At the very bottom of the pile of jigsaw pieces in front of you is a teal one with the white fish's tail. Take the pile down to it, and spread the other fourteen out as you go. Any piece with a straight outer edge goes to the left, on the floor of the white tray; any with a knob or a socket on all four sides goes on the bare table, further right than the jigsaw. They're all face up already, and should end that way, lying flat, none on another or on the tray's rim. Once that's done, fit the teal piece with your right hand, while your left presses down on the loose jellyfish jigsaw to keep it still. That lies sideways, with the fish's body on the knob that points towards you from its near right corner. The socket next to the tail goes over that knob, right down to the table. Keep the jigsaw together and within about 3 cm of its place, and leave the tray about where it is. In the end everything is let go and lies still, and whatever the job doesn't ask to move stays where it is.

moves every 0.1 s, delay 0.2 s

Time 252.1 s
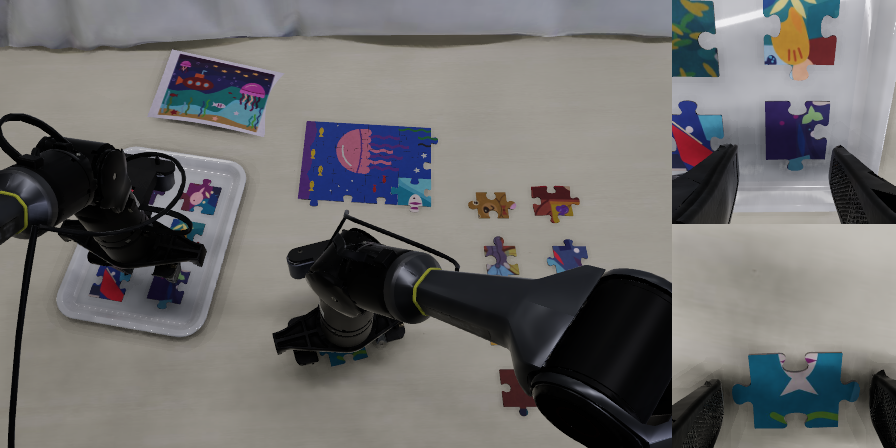C562 R499691310501600503596498529075 L439674327504600503597497474052

R500501500500500500492
R500500500500500500494
R500500500500500500494
R500500500500500500494
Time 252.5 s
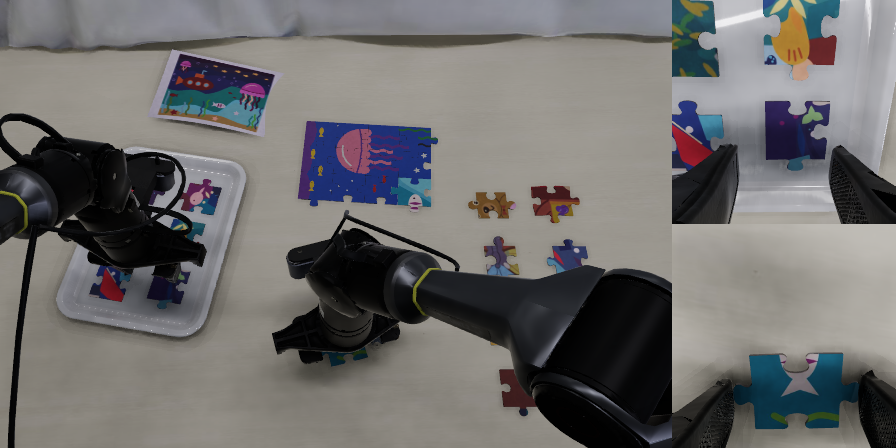C562 R499691310501600503596498529064 L439674327504600503597497474052

R500500500500500500504
hold
R500492500
R500484500
R501486499
R499487501
R498490502
R498491502
R497491502
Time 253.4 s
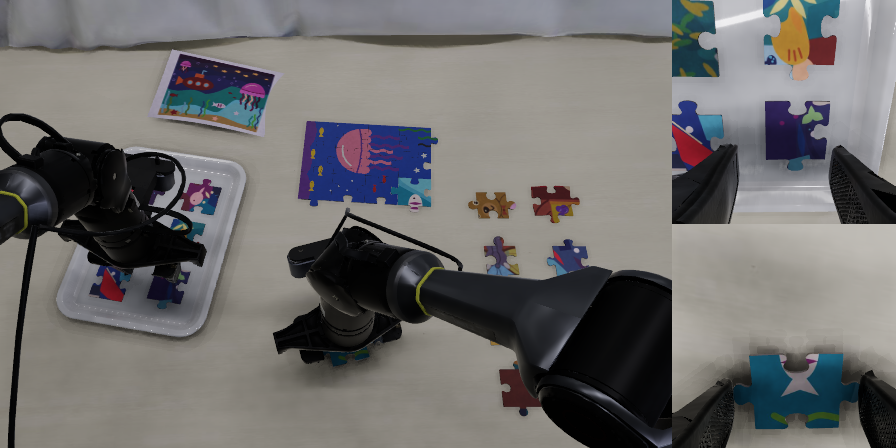C562 R500690309501600503596498529064 L439674327504600503597497474052

R497491502
R497493502
R498495501
R499498500
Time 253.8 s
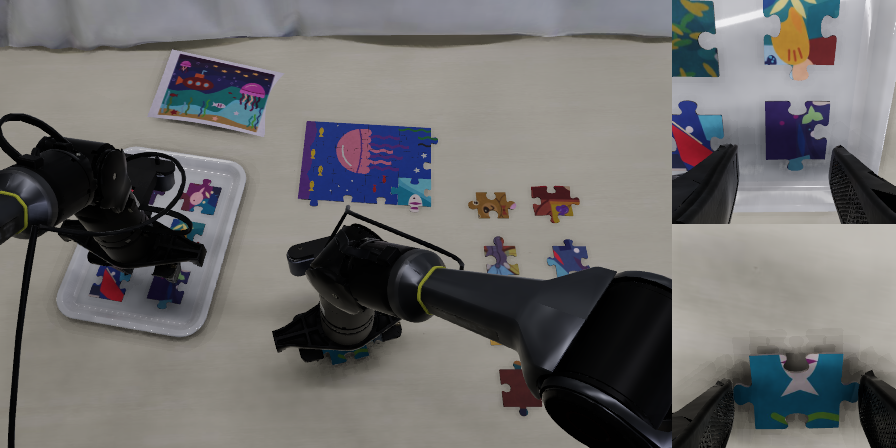C562 R499688310501600503596498529064 L439674327504600503597497474052

hold
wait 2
R506498510500503500500 L510500507500497499500
R511496520499505500500 L519500515500493498500
R524495543499510500500 L540501532501485496475
